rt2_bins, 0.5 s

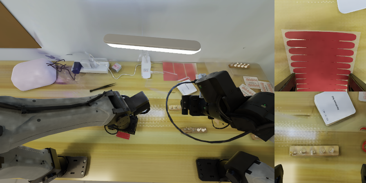R 231 -205 111, 49 2 -87, 3 -100 0, 93. L 155 73 13, 1 0 -100, -20 -98 0, 60. Camera 41 12 558, 47 2 -88, 2 -100 -1

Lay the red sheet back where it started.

0 128 128 128 128 128 128 13 128 128 148 128 128 128 109
